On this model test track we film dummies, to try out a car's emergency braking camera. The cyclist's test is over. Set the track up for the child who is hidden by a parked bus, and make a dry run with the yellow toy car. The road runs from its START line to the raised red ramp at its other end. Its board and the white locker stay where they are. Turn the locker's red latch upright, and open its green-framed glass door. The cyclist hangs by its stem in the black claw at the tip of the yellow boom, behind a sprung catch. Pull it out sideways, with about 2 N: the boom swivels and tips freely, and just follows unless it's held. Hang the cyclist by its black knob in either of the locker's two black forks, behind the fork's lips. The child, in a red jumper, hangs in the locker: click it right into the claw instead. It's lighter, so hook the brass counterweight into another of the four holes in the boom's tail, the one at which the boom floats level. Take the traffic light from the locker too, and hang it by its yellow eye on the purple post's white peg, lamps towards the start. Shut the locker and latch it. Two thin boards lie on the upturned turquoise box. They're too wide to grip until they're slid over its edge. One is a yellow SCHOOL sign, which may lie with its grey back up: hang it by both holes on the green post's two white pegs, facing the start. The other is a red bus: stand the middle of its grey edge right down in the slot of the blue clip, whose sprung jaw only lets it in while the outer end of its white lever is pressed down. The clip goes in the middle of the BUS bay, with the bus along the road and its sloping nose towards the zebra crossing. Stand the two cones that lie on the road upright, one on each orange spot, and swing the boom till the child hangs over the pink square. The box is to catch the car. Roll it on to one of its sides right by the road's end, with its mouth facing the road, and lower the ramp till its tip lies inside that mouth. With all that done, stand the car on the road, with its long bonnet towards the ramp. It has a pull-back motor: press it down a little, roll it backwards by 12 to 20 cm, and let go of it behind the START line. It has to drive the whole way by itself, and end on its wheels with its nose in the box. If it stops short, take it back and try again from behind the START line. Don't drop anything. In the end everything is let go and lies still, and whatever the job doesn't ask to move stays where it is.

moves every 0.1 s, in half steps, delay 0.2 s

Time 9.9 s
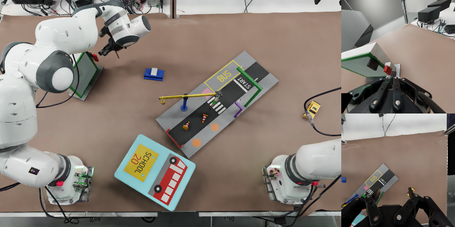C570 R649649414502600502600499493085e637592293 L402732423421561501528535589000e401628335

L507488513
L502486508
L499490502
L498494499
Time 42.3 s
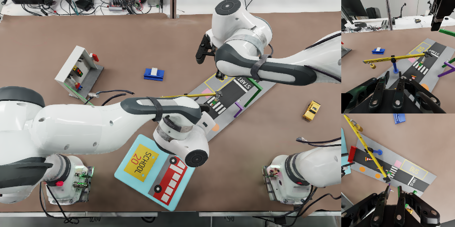C570 R553696363520598497533496594030e620591285 L521715332499568573600505496030e420605274

R439528487497472496500 L584510525524494497500
R437528486497472496500 L582512529523494496500
R432530486497470496500 L585512532523494496500
R444524490499474497500 L567506536520494497500
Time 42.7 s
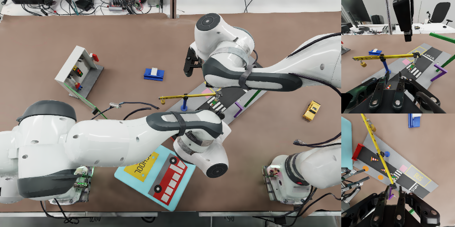C570 R543701358523597498519498598030e616593289 L534718330497561579600503502030e432615271

R434528483497472496500 L574514540520496497500
R431530481497468496500 L577524542519494499500
R441526486499472497500 L567522541516496500500
R447524489499476497500 L559530546512496500500
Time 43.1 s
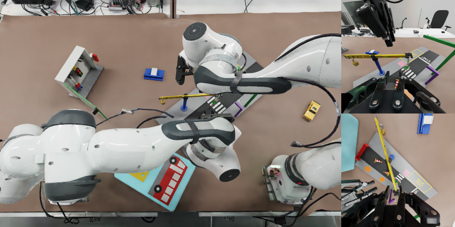C570 R535705354524597499507499600030e612595293 L543719332495555583600501505030e440625269

R457518495499480497500 L549532547509498500500
R462514498499482497500 L541530550506498501500
R467512498499484497500 L535526549
R477508501499488497500 L526516544
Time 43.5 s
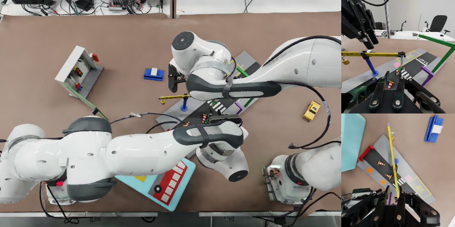C570 R528709351525597500498500600030e609598296 L551725335495551586600499507030e446637269

R485504503501490498500 L520514543
R493500505502492496500 L516510541502502505500
R494498506502492496500 L515510540502502505500
R495498504502494496500 L512512541502502505500
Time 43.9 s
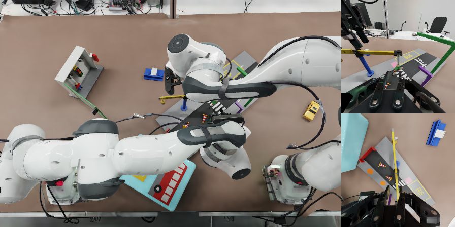C570 R526710351525597500496501600030e608599298 L554727337495551586600498508030e449642270

R495498504501494498500 L512514541502502505500
R496500503 L512514541501502507500
L511512538501502507500
L509508537501502507500
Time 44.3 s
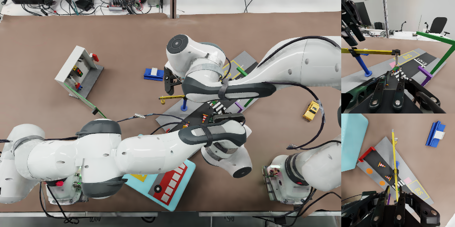C570 R525709352525597502494500600030e607599298 L556729338494551586600497508030e450645271

L505504532502502505500
L503500531502502505500
L502498530502502505500
L500498530502502505500
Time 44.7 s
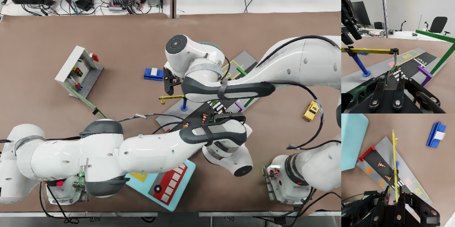C570 R525710352526597502493500600030e607599298 L557730339494551586600498508030e450647271

L500500525
L500502516
L502502508
L504502500
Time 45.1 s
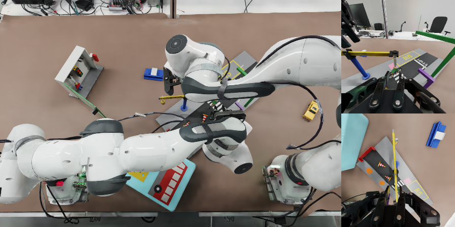C570 R525710352526597502493500600030e607599298 L556730343493550586600500508030e451648272

L504502497
L504500497
hold
hold
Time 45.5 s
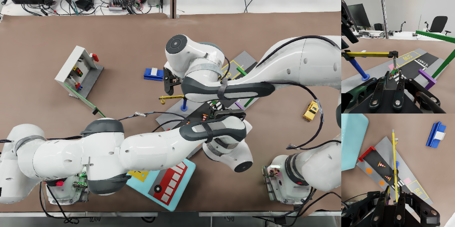C570 R525710352526597502493500600030e607599298 L557730343494550586600500507030e451648272

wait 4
R505516503
R508530502
R510532503
R511542506
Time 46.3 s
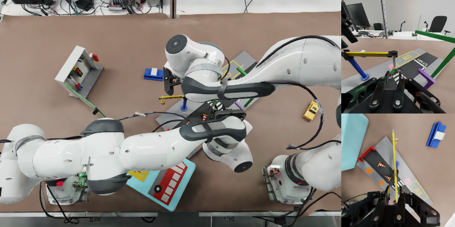C570 R525710352526597501493500600030e607599299 L557730343494550586600500507030e451648272

R510544507
R510542510
R509536509
R510530507
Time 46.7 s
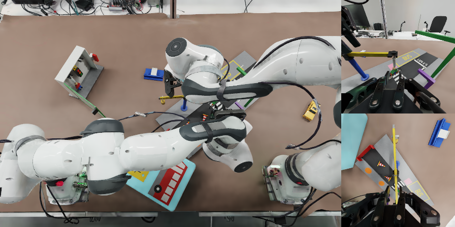C570 R526714352527596501492501600030e606600300 L557730343494550586600500507030e451648272

R510528507
R508524507
R509526505
R511528506
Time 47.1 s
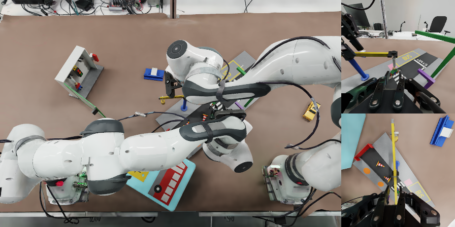C570 R527717352527596501492501600030e606601301 L557730343494550586600500507030e451648272

R511526506
R508522507
R506518506
R506514506
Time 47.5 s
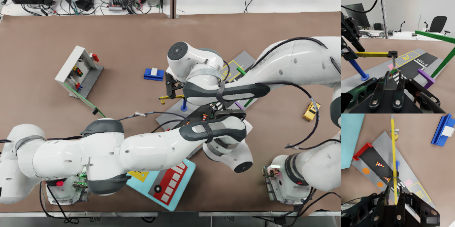C570 R527719352527596501492501600030e606601301 L557730343494550586600500507030e451648272

R506512506
R506512506
R506512506
R505508503
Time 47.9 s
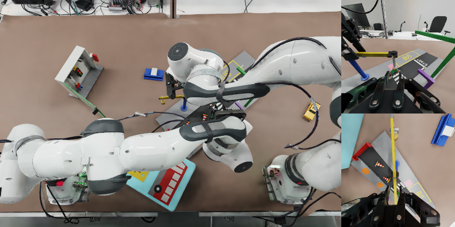C570 R527720352526597501492501600030e606601301 L557730343494550586600500507030e451648272

R504502502
hold
hold
hold
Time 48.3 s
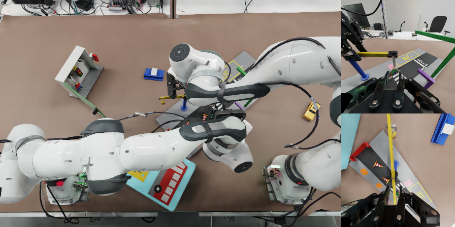C570 R528721353526597501493500600030e606601301 L557730343494550586600500507030e451648272

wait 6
R500496500501498498470
R500496500501498498470
R498496499500498500470
R499498497500500500486
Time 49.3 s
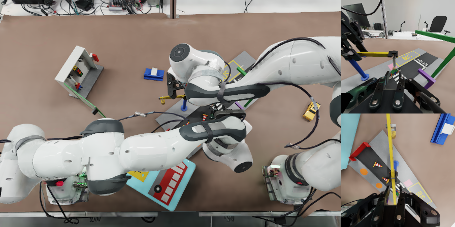C570 R528721353526597502493500600015e606601301 L557730343494550586600500507030e451648272

R499498497500500500491
R499498497500500500491
R499498497500500500491
R499498497
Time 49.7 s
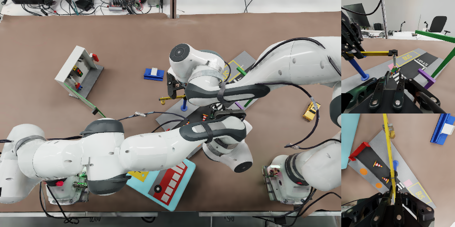C570 R528721353526597502493500600009e606601301 L557730343494550586600500507030e451648272

R499498497
R499498497
R499498497
R499498497
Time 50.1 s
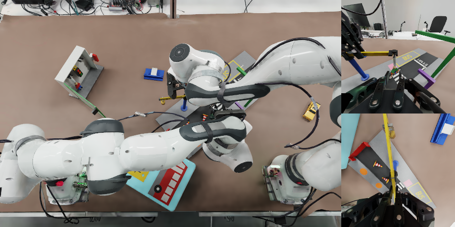C570 R528721353526597502493500600009e606601301 L557730343494550586600500507030e451648272

R499498497
hold
hold
hold
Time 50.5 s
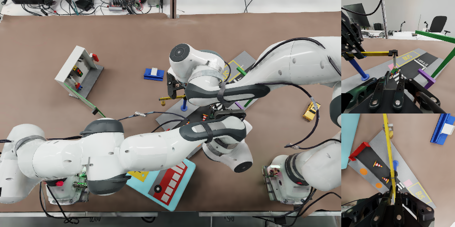C570 R528721353526597502493500600009e606601301 L557730343494550586600500507030e451648272

hold
hold
hold
hold
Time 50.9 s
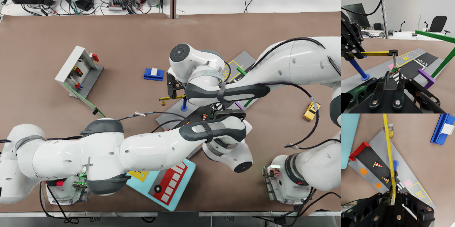C570 R528721353526597502493500600009e606601301 L557730343494550586600500507030e451648272

hold
hold
hold
hold
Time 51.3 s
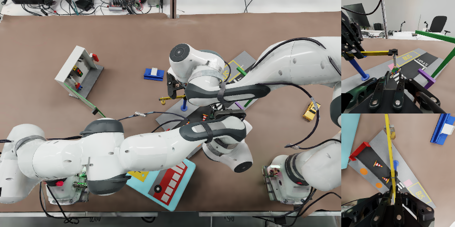C570 R528721353526597502493500600009e606601301 L557730343494550586600500507030e451648272

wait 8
L498496520
L498492538
L497492539
L495494543
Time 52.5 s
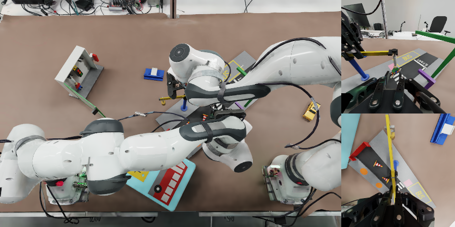C570 R528721353526597502493500600009e606601301 L557729344494549587600500507030e451648273

L496498541
L497498539
L497500530
L497500526
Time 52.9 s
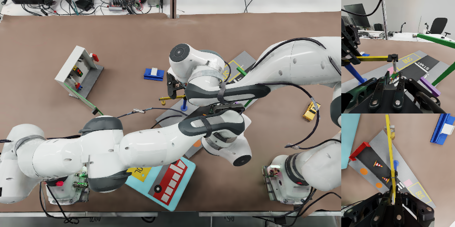C570 R528721353526597502493500600009e606601301 L556728350494549587600498508030e450648274

Re499502502 L500500516497502505500e500502504
Re499502502 L500500509497504505500e502504496
L500502512497504505500
Re499502502 L501500507499504506500e502506492
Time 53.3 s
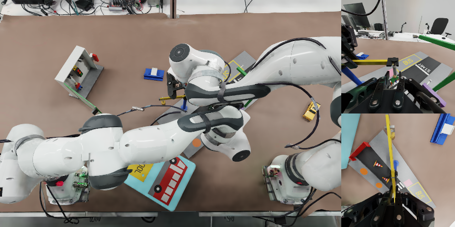C570 R528721353526597502493500600009e606601301 L556728353494550586600498508030e450648276

Re499502502 L500502504499502506500e502508488
L502502505501502507500
Re499502502 L503502504502504505500e504512489
Re499502502 L505506503502504505500e505514487
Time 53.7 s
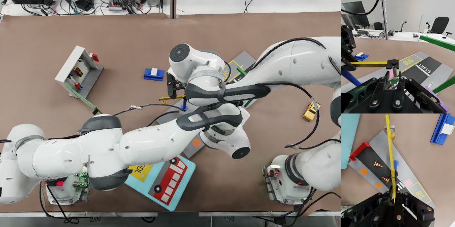C570 R528721353526597502493500600009e606601301 L555728355494551586600498509030e450647275

Re499502502 L504510500501504507500e504516484
L504510505501504507500
Re499502502 L507510504502504505500e507520488
Re499502502 L509512505502504505500e508524486
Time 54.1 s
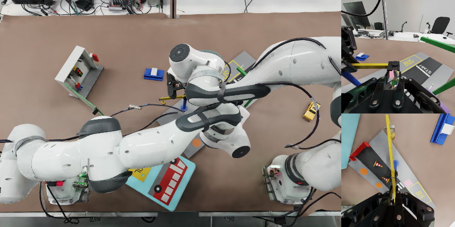C570 R528721353526597502493500600009e606601301 L555727355493551586600498509030e450647273

Re499502502 L510512503502506505500e507526483
L511512506503506506500
Re499502502 L510512503503506506500e507526488
L510514503502506508500
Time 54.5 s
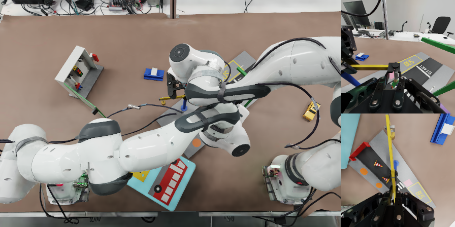C570 R528721353526597502493500600009e606601301 L555727356493551586600497509030e450647271

L510514503502506508500
L511514501502506505500
L512512500502504505500
L511512497502504505500
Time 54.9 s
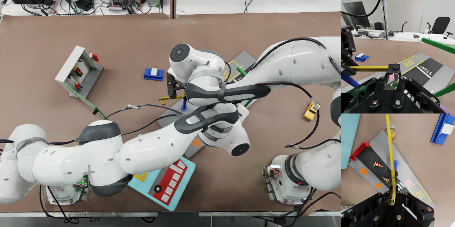C570 R528721353526597502493500600009e606601301 L554727357493551586600498509030e451648271

L511512497502504505500
L511512497503506506500
L513510498502504505500
L512508500
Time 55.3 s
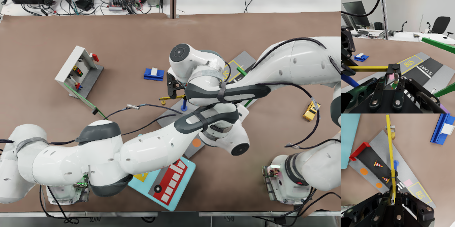C570 R528721353526597502493500600009e606601301 L554727357493551586600499508030e451648270

L512502500
L510498503
L505496503
L501498503
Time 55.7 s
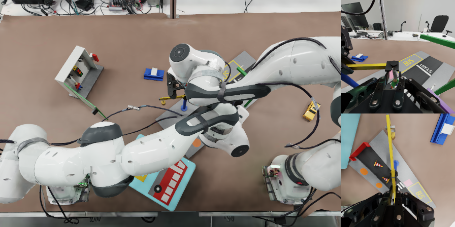C570 R528721353526597502493500600009e606601301 L556729356494550586600500507030e451650270

L496498503
L494500503
L494500503
L496502503
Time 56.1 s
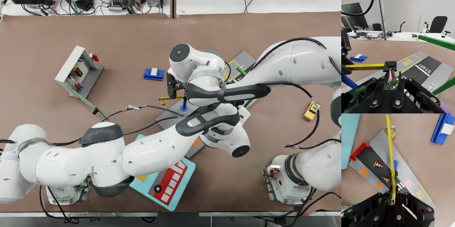C570 R528721353526597502493500600009e606601301 L556728357494550586600500507030e451651270

L498502499
hold
L500502496
L500502496
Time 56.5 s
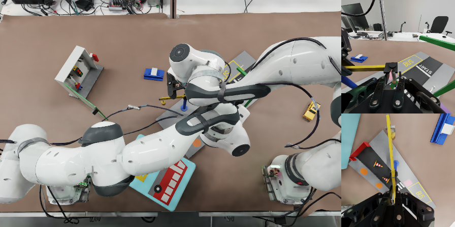C570 R528721353526597502493500600009e606601301 L556728357494550586600500507030e451651270

hold
hold
hold
hold
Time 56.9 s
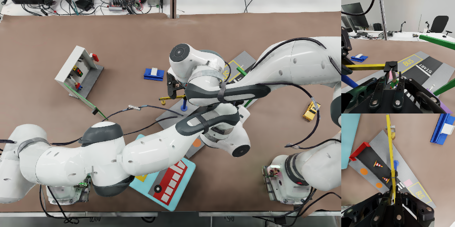C570 R528721353526597502493500600009e606601301 L556729357494550586600500507030e451651270

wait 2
L500498500500500500469
L500498500502500501469
L500498500502500501469
L500498500500502500484
L500500500500502500488
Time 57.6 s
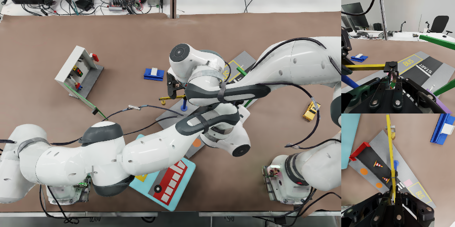C570 R528721353526597502493500600009e606601301 L556728357493550586600500508012e451651271

L500500500500502500488
L500500500500502500488
hold
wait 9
L500494500
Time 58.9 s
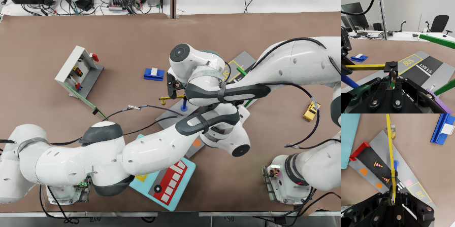C570 R528721353526597502493500600009e606601301 L556729357494551586600500507012e451651271

L500494500
L500494491
L502494483
L502494476
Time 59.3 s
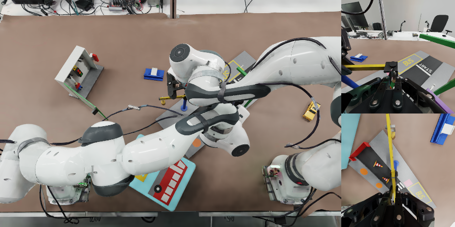C570 R528721353526597502493500600009e606601301 L556729357494551586600500506012e451650270

L504492468
L503490456
L505488448
L505486446
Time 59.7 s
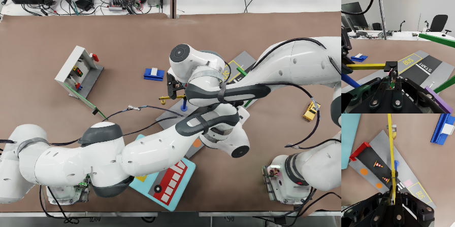C570 R528721352526597502493500600009e606601301 L556729354495551586600501506012e451650269

R499500506 L505486453
R498500508 L508486456
R498500508 L508488461
R498500508 L508488461
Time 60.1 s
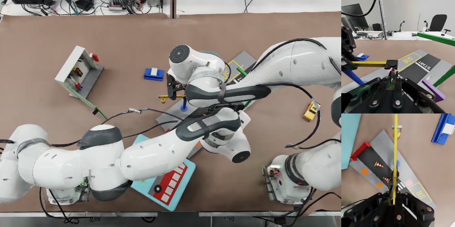C570 R528721352526597502493500600009e606601301 L556728350494550586600502505012e451649267

R498500508 L503488465502494496490
R498500508 L498492474502492496490
R498500508 L493494480502492496490
R498500508 L490494485502490496490
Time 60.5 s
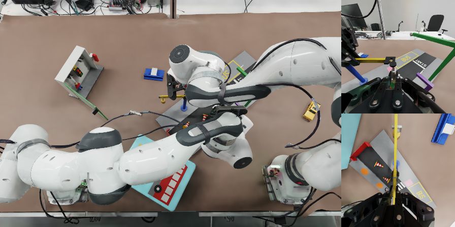C570 R528721352526597502493500600009e606601301 L558727345497551586600501503012e450648265

R498500508 L487494491501490498490
R498500508 L488496493501490498490
R498500508 L487496495501490498490
R498500508 L486496497501490498490
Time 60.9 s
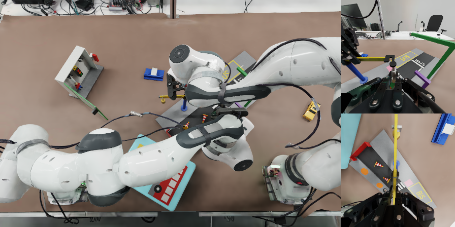C570 R528721352526597502493500600009e606601301 L559727344497551586600501502012e450648265

R498500508 L486496497501490498490
R498500508 L489498494501492498490
R499500506 L496498495501494498490
R499500506
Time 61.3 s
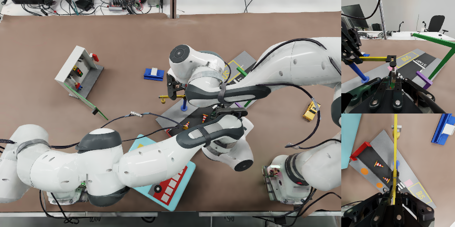C570 R528721352526597502492500600009e606601301 L557726343495550586600501505012e450648264

R499500506
R499500506 L504502500
R499500506 L504504502
R497500505 L504504502
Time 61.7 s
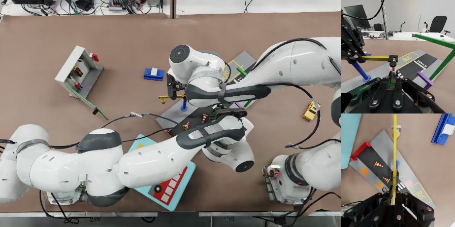C570 R528721352526597502492500600009e606601301 L557726343494550586600500507012e450648264

R498498504 L504504502
R498498504 L504504502
L504506502
L504506502
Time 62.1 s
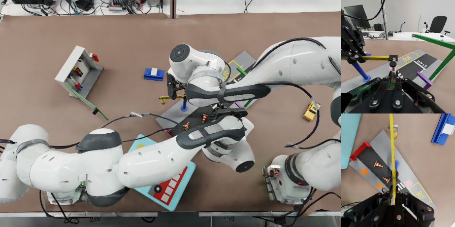C570 R528721352526597502493500600009e606601301 L557726343494550586600500507012e450648264

L501506503
L501504503
L501504503
hold
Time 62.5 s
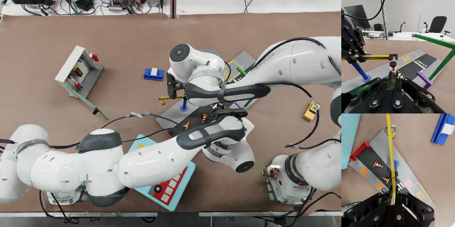C570 R528721353526597502493500600009e606601301 L557726343494550586600501507012e450648264

hold
hold
hold
hold
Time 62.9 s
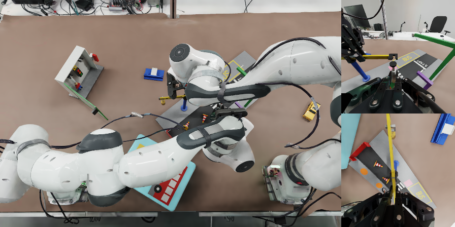C570 R528721353526597502493500600009e606601301 L557727343494550586600500507012e450648264

hold
L491486479500498500490
L479474459500496500490
L465460438500492500490
L454448421500490500490
L447444421500490500490
L429446425499490502490
L413452434497488501490
